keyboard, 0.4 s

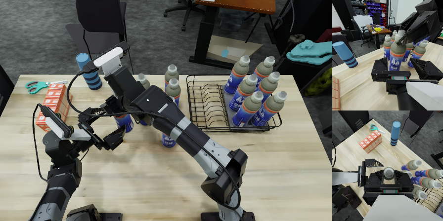R -170 569 374, -51 70 50, 70 0 72, 38. L -186 639 337, 65 11 75, 76 -1 -65, 93. Camera 848, 1 86 50, 100 -1 0

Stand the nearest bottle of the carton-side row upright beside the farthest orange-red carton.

R> x38 L> d19 r2 w27
